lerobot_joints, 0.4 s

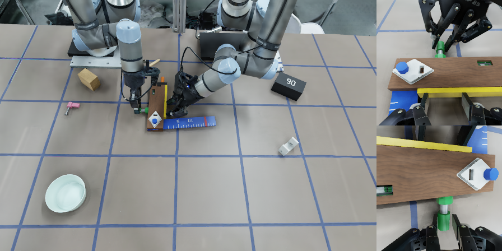R joints 106 -79 149 -182 -96 -75, 358 -163 22, 36 0 -93, 93 0 36, 27. L joints -104 -115 -136 -7 49 72, 355 -36 26, 0 -67 -74, -100 0 0, 56. Camera 891 -2 803, -51 5 -86, 1 100 5
{"right_j1.pos": 105.5, "right_j2.pos": -79.0, "right_j3.pos": 149.3, "right_j4.pos": -182.4, "right_j5.pos": -96.1, "right_j6.pos": -75.4, "right_grip.pos": 31, "left_j1.pos": -104.5, "left_j2.pos": -115.0, "left_j3.pos": -136.3, "left_j4.pos": -6.6, "left_j5.pos": 49.3, "left_j6.pos": 72.5, "left_grip.pos": 64}

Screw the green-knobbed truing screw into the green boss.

{"right_j1.pos": 105.8, "right_j2.pos": -78.7, "right_j3.pos": 150.4, "right_j4.pos": -185.1, "right_j5.pos": -96.5, "right_j6.pos": -75.4, "right_grip.pos": 32, "left_j1.pos": -104.5, "left_j2.pos": -115.0, "left_j3.pos": -136.3, "left_j4.pos": -6.6, "left_j5.pos": 49.3, "left_j6.pos": 72.5, "left_grip.pos": 64}
